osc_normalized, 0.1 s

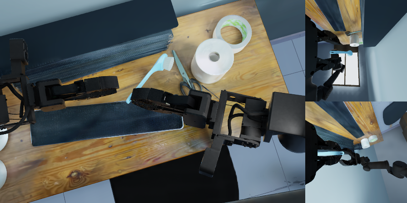R 296 52 227, 49 85 -18, 25 6 97, 15. L 337 99 228, -6 -98 -20, -7 -20 98, 52. Camera 178 52 875, 15 -4 -99, -28 -96 0

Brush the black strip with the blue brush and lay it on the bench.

[-0.010, -0.007, 0.002, 0.008, -0.055, 0.019, 1.00, -0.005, -0.027, 0.000, -0.049, 0.024, -0.009, 0.14]
